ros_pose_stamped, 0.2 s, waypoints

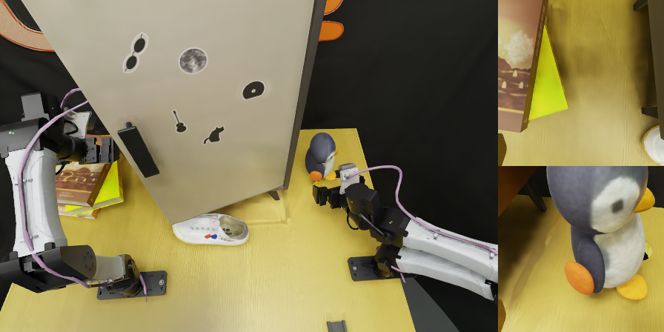R 236 -248 154, 89 20 -40, 21 -98 -3, 94. L 276 420 314, 47 -2 -88, -1 -100 2, 94. Camera -194 27 927, 55 -2 -84, -6 -100 -2
right_pose: {position: {x: 0.2359, y: -0.2480, z: 0.1544}, orientation: {x: -0.833, y: -0.080, z: -0.544, w: 0.069}}
right_gripper: {position: 0.0944}
left_pose: {position: {x: 0.2761, y: 0.4202, z: 0.3140}, orientation: {x: 0.970, y: -0.001, z: 0.245, w: 0.010}}
left_gripper: {position: 0.0944}

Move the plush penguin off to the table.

right_pose: {position: {x: 0.2513, y: -0.2525, z: 0.1676}, orientation: {x: -0.794, y: -0.039, z: -0.605, w: 0.045}}
